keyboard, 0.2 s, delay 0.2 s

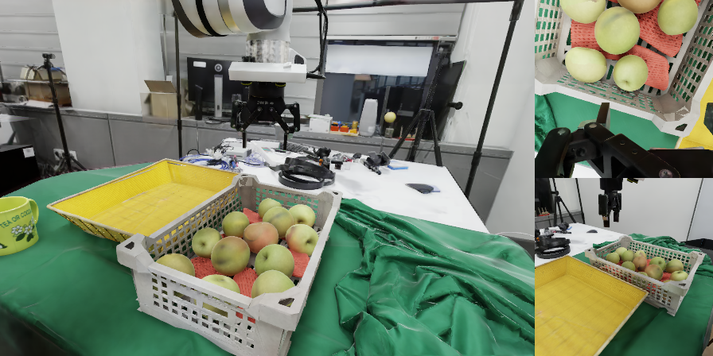R 2 139 578, 2 100 1, -100 2 7, 87. Camera 357, 2 34 94, 100 -5 0

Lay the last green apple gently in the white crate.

-
